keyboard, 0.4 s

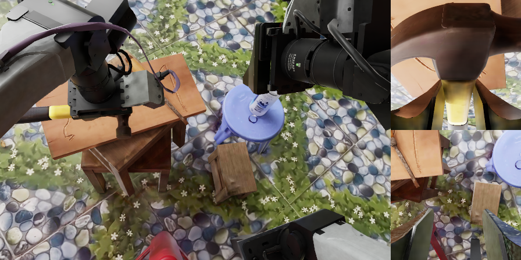R 175 388 271, -25 74 63, 96 9 28, 49. L -130 509 240, 6 100 8, 13 7 -99, 27. Camera 589, 14 92 38, 99 -15 0

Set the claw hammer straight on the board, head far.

L> d2 w16 q43 l6 x27
